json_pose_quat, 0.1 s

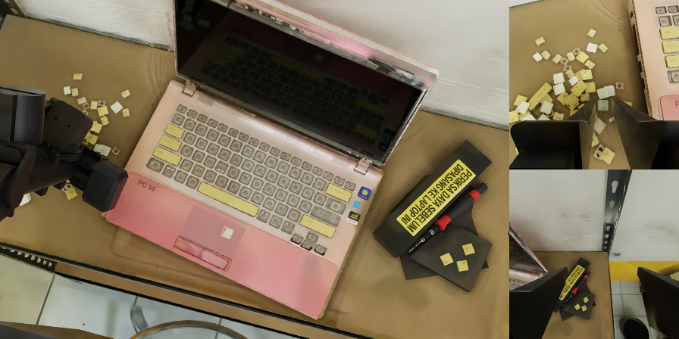R 356 -311 263, 74 1 -67, 0 -100 -1, 85. L 333 301 26, 48 -14 -86, -28 -96 0, 19. Camera 127 -4 877, 27 7 -96, 25 -97 0
{"right": {"position": [0.356, -0.311, 0.263], "rotation": [0.005, -0.914, 0.003, -0.406], "gripper": 0.085}, "left": {"position": [0.333, 0.301, 0.026], "rotation": [0.037, 0.956, -0.135, 0.257], "gripper": 0.019}}

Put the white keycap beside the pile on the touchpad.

{"right": {"rotation": [0.006, -0.913, 0.003, -0.407]}, "left": {"position": [0.333, 0.301, 0.021], "rotation": [0.034, 0.956, -0.134, 0.257]}}
